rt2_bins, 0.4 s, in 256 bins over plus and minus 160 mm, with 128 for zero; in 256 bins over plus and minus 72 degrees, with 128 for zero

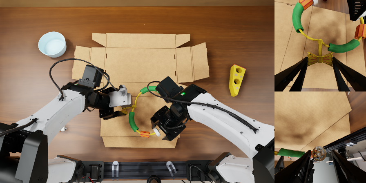R 135 -53 79, -34 33 -88, -76 -65 5, 52. L 233 88 65, 0 -60 -80, -99 -9 7, 61. Camera 65 30 788, 30 0 -95, -1 -100 0

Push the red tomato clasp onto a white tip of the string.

0 144 105 149 126 120 147 113 128 128 128 128 128 128 118
